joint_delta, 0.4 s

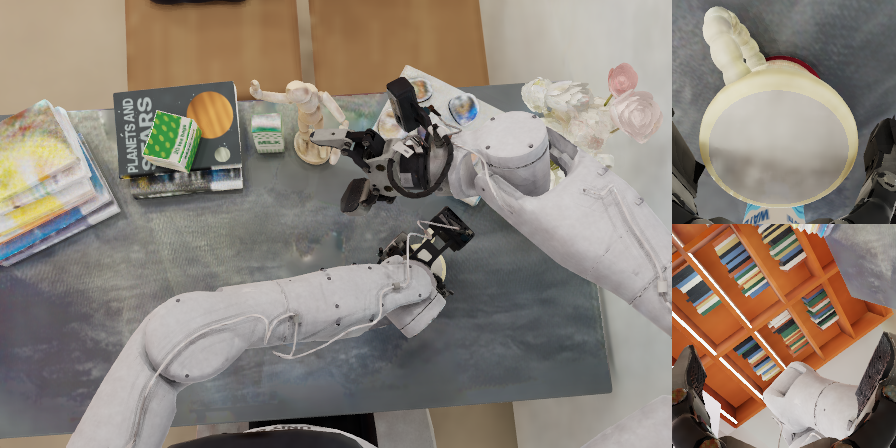R joints 38 -36 -41 -100 110 18 36, 447 -75 374, 16 90 -41, -52 -28 -81, 115. L joints 8 -115 26 -57 -14 32 -40, 327 -234 59, 22 -26 -94, -76 -64 0, 120. Camera 252 -68 1183, 15 -2 -99, -8 -100 1

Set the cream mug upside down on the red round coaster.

R500500500500500500500501 L475515485458495520492501
